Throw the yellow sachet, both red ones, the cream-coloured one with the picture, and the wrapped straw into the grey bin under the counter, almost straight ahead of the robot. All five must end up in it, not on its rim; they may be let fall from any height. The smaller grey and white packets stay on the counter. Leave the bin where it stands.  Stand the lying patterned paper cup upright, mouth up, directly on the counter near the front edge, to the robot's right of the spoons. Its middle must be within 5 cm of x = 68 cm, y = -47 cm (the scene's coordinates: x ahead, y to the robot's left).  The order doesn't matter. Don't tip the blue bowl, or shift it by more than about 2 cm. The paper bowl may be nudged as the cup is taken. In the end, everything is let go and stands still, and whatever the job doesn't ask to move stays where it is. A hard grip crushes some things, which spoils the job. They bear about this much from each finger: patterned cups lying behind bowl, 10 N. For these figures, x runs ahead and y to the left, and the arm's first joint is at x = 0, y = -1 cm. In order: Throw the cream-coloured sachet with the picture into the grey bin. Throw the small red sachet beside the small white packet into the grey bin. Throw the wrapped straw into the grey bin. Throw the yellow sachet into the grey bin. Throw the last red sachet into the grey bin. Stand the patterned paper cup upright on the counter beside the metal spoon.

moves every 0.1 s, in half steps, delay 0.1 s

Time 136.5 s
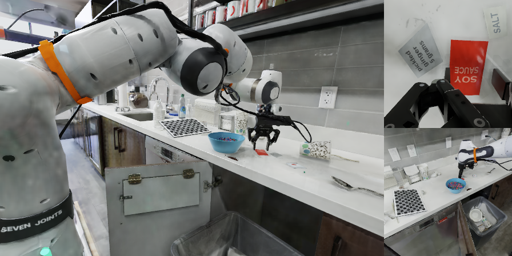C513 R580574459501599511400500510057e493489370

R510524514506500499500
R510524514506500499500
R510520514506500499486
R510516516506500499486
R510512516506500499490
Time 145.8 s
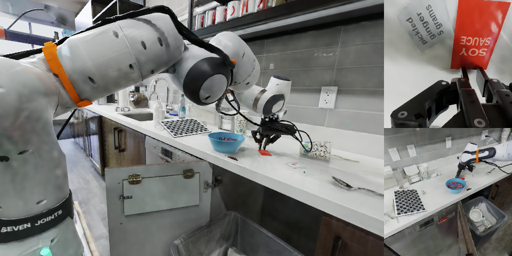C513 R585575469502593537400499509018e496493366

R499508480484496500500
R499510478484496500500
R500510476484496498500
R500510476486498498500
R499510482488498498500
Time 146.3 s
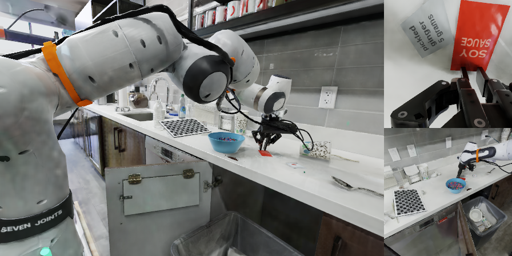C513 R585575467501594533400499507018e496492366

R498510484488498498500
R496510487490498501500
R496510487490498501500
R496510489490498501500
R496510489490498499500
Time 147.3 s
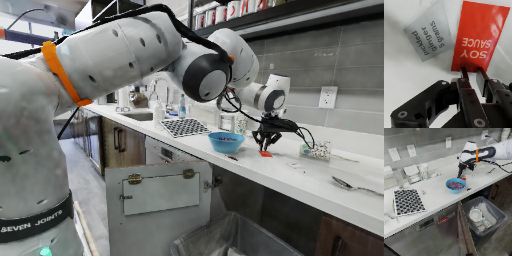C513 R585575465502596528400500505018e495492367

R500508500
R502508500
R502508500
R502508500
R502508500
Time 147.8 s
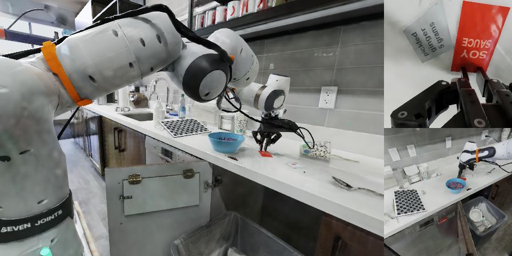C513 R585575465502596528400500506018e495492367

R502508500
R502508500
R501506494500494500500
R500506488500486500500
R501506480498482500500
R502506476498478502500
R502506472496482501500
R502506472496484501500
R502506474498488500500
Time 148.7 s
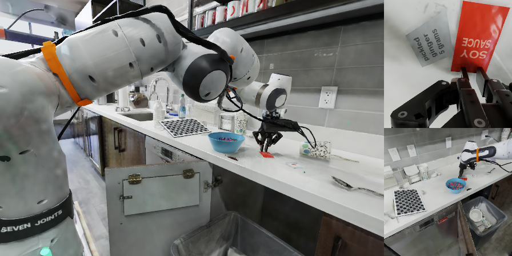C513 R585575461500597525400500499018e495492367

R502506474498488500500
R501506478500490500500
R500506474500490500500
R498506469500492500500
R496506471500492500500
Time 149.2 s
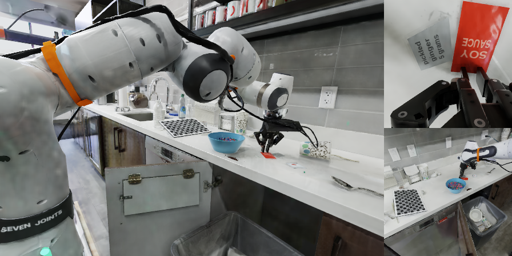C513 R586575460499597524400500498018e496491366

R494506475500492500500
R493506481500492500500
R490506484500492500500
R490506486502492500500
R492506487502492500500
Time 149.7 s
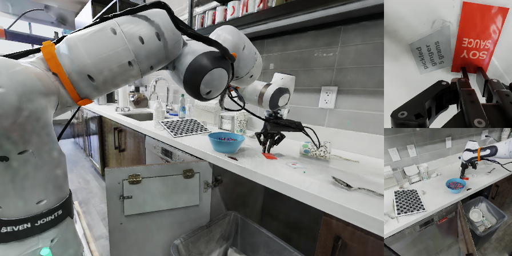C513 R586575458499597523400500498018e496490365

R492506487502492500500
R492506489502492500500
R492506489502492500500
R492506489502492500500
R492506489502492500500
R492506489502492500500
R492506489502492500500
R492506489502492500500
R489504480502492500500
R488504472502492500500
R487504464502492500500
R486504459502492500500
R484504459502492500500
R482504461502492498500
R481504463504494499500
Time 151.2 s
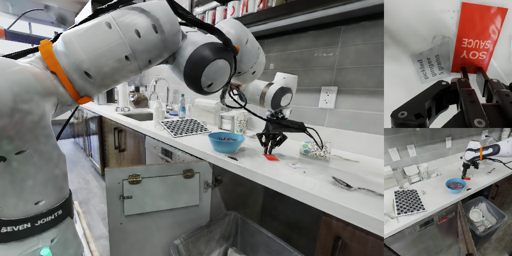C513 R586575452499598522400499498018e497486361

R479504463504494499500
R478504460504494501500
R478504460504494501500
R478504460504494501500
R475504462504494501500
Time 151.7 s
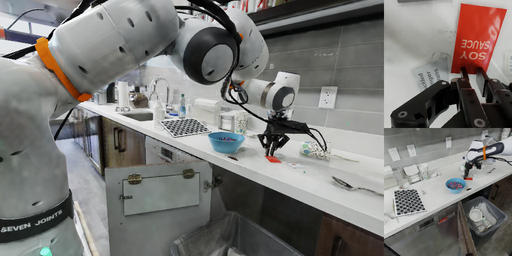C513 R586575447500598522400500499018e497482357

R475504462504496501500
R475504464
R475504464
R475504464504498501500
R473504464
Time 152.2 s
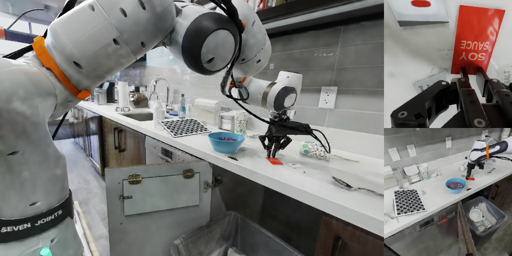C513 R585575441500598522400500500018e496477353

R473504464506500501500
R473504464
R473504464506502503500
R469504461506508503500
R466504459506516501500
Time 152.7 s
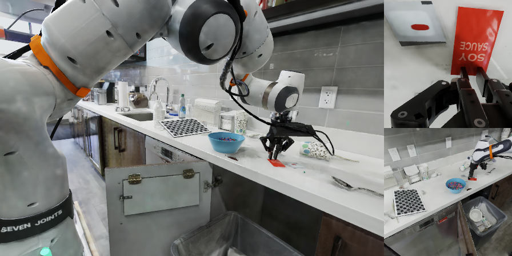C513 R585575436501598522400500502018e496473349

R462504456504522501500
R459504451504524503500
R453504451502526502500
R451504450502526502500
R446504454502524502500
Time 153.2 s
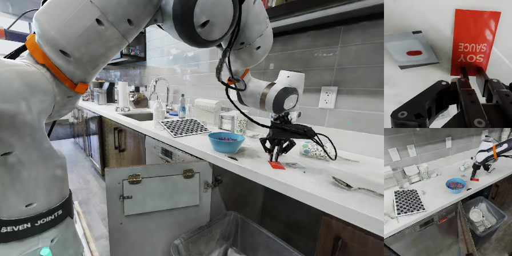C513 R583575430505597523401501517018e493467346

R444504455502524502500
R442504455502522502500
R440504457502522502500
R438504456502520502500
R437504458502520502500
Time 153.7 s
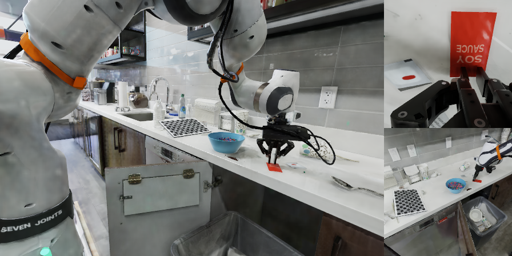C513 R578575424508597522405501530018e489460344

R435504458502520502500
R435504460504518501500
R435504460504516501500
R433504460504516503500
R433504460502514502500
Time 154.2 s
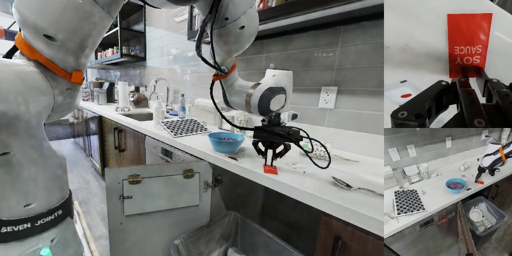C513 R573575419510597521409501540018e484455342

R433504462502514502500
R433504462502512502500
R433504464502512502500
R435504462502510502500
R435504462502510502500
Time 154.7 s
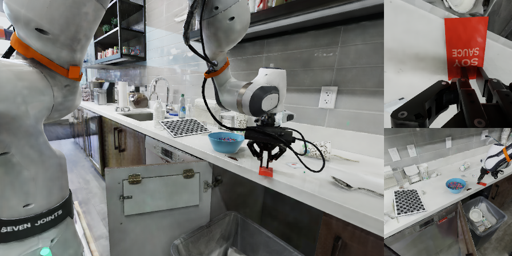C513 R567575413512597520412501547018e480450341

R435504462502510500500
R435504464502508500500
R444504471502506500500
R453504479
R460490484
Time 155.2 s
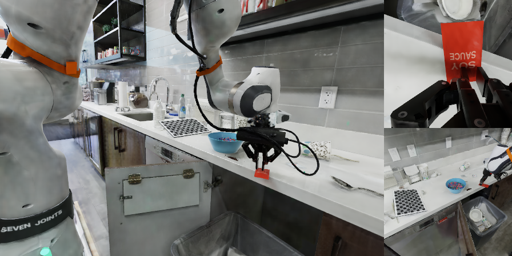C513 R561575409513597519414501550018e475446340

R465476489
R471446494
R478416499
R483418504
R485430504503496496500
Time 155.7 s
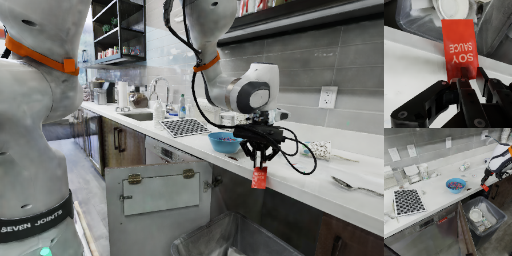C513 R559570407511598519415499553018e472443339

R485454504503494496500
R485472504504494499500
R485480504504494499500
R485480504504494499500
R489480504502494498500
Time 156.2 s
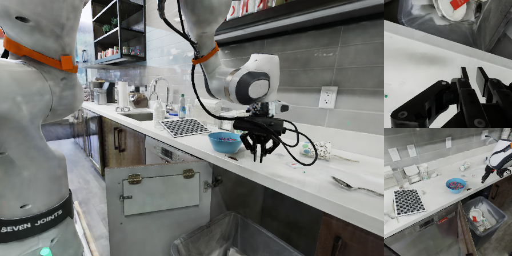C513 R558566407511597520415499553018e469441339

R491482503
R496488501
R498496500
hold
hold
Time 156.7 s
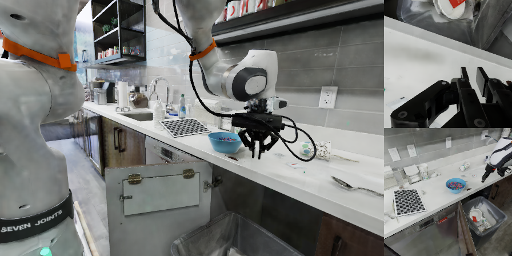C513 R557564408512597520414500551018e466439338

R502504500
hold
R504502503
R504502503
R504502503
R504502503
R504502503
R532494505498490490482
R559486509495478479482
R585480513493468469486
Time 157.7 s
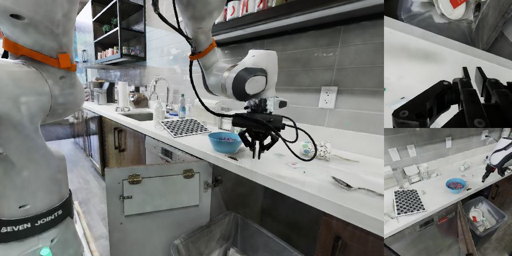C513 R559563407513597520412502548005e467440338

R601480517491464462495
R604484522492462460500
R605486526492460460500
R605488528492460460500
R607488528490458460500
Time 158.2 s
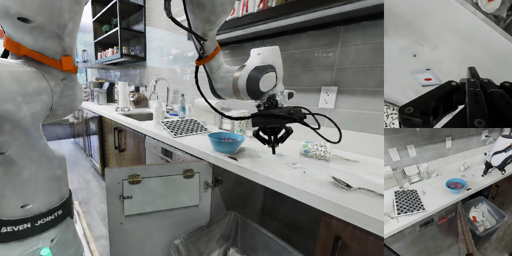C513 R574559408529594519407523529000e471442339

R609490530490458460500
R608490532490458460500
R608492534492458460500
R608494536492458460500
R608496536492458460500
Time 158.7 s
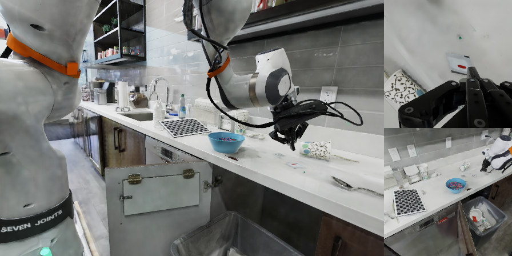C513 R593555410546586522412547501000e479449340

R608498538492458458500
R607500540492458458500
R607502542492458458500
R607506542492458458500
R609506544492456458500
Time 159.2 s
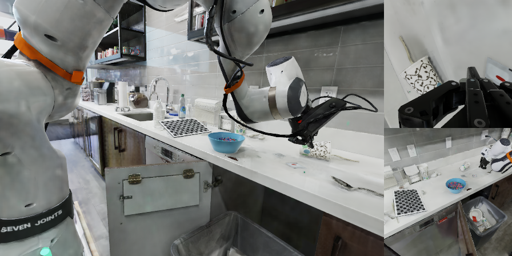C513 R609554413557577528425563480000e487457340

R609508544492456458500
R609508544494456459500
R582506536498468469500
R578506534500472472500
R570502533500474472500
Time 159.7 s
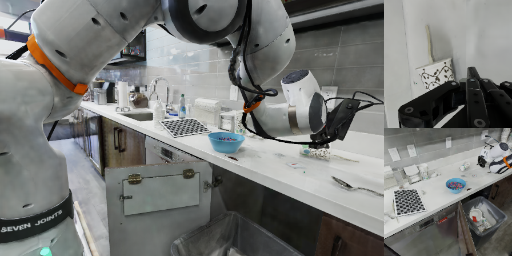C513 R625555416564567537446574459000e497472339

R565500536500472472500
R550500532501480478500
R545502527503482480500
R539502524503484482500
R535500525502486484500
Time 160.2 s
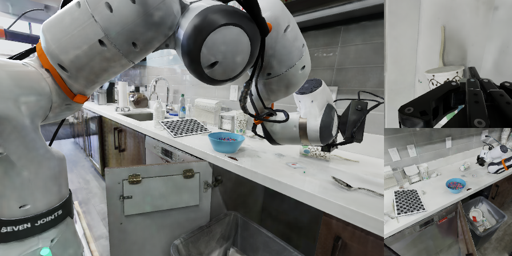C513 R635555419566560545462578451000e503485335

R533502521502488486500
R530506519500488488500
R526506518500490488500
R526506518500490488500
R524506516499490490500
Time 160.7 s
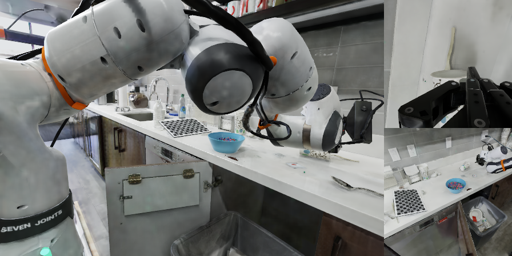C513 R639555420567556548470580449000e505493334

R516506516501494492500
R510506514501496494500
R504506513
R502502514
R500502514
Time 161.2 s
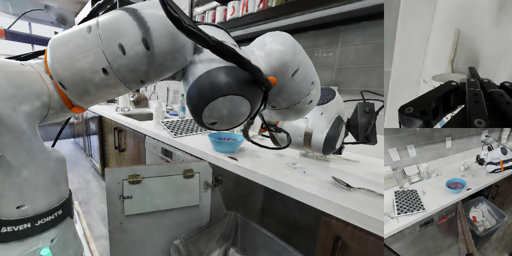C513 R642556420567555550473581448000e506498333

R500502514
R498504512
R499504508
R501502506
R501498504
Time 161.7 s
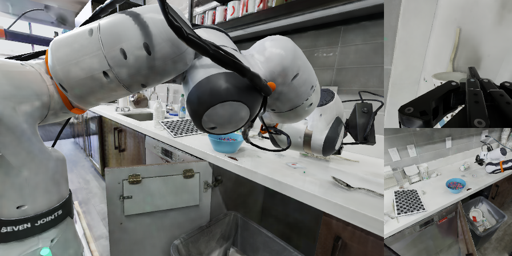C513 R642556422567554551475581447000e506499334

R501496504
hold
hold
hold
hold
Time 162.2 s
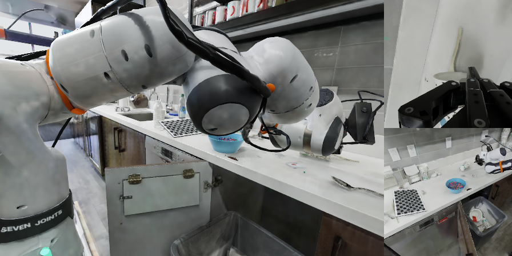C513 R642556422568553551475581447000e506500334

hold
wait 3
R505510505
R510516512
R517524519
R522528526
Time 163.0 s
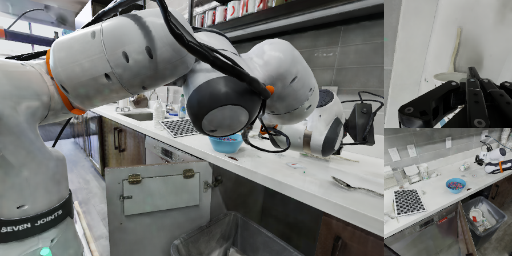C513 R642557423568554551474581448000e506502336

R526528528
R530528529
R535526525
R537526522
R529518524
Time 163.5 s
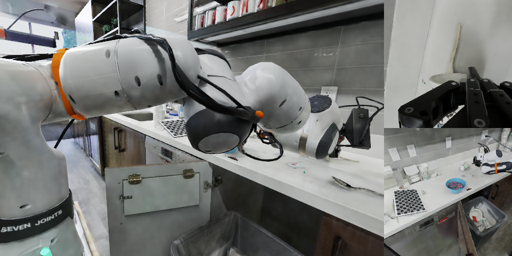C513 R645561428567554551474581448000e506510342

R521514525
R513508518
R509504509
R503500507
R499500508
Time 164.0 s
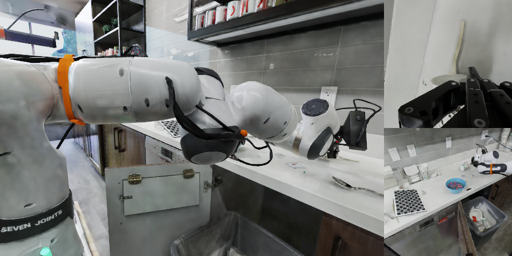C513 R647563432568553550474582448000e504518350

R492500511
R486502512
R480504511500496500500
R474502510500494500500
R467502507500490500500
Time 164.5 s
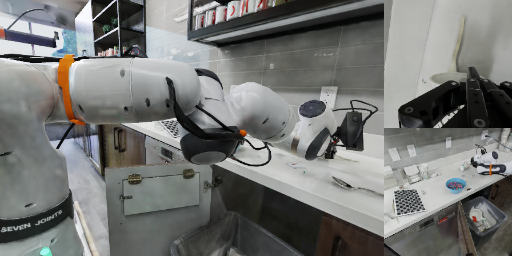C513 R646564434568553551474582448000e504518350

R461502502498488500500
R456504497498484500500e517442440
R452506495498480502500
R450506495498478502500
R450504495498478500500
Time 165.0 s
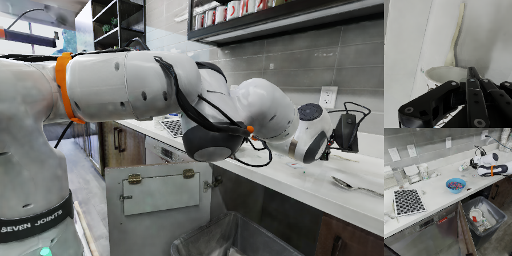C513 R641567436565553555478582447000e505515345

R454498497500478500500
R462494500500482498500
R464490501500484498500
R465490501500484498500
R465490501498484498500
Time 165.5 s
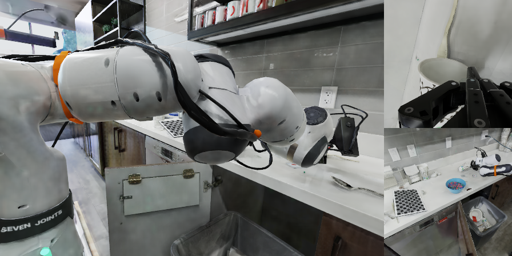C513 R636569435559554560481582445000e507513338

R466490499498484498500
R470492498498486498500
R474490498498488498500
R480488499498490498500
R484488502498492498500
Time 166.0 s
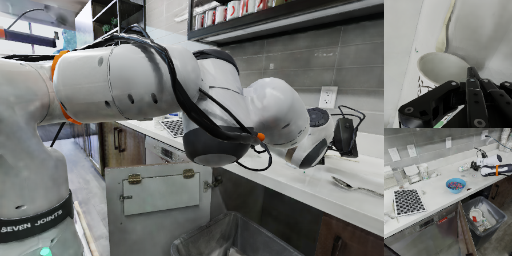C513 R634570435557554562483582445000e507512335

R486486502498492498500
R486488500498492498500
R488488498498494498500
R492492497
R494494497
